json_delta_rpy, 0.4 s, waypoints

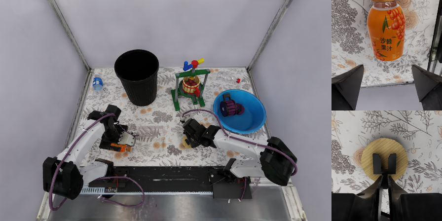R 168 -123 56, 41 22 -89, 49 -87 1, 10. L 157 294 101, -1 -5 -100, -98 19 0, 80. Camera -177 8 961, 51 1 -86, 1 -100 -1

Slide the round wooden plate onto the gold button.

{"right": {"position": {"x": 64.1, "y": 28.6, "z": 10.6}, "rotation": {"roll": 1.2, "pitch": -2.4, "yaw": 4.3}, "grip": 0.00}, "left": {"grip": 0.92}}
